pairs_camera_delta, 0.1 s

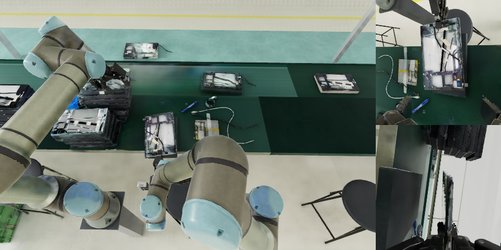R -129 132 962, -2 -84 54, -11 -54 -84, 9. L -281 -151 863, 50 53 69, -86 30 40, 87. Camera 981, 1 -54 -84

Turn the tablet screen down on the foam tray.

R: position x=-1 y=+18 z=+26 rotation rx=+0.0 ry=-4.6 rz=+4.8 grip=-9 | L: position x=+0 y=+0 z=+0 rotation rx=+0.1 ry=-0.1 rz=+0.1 grip=+1
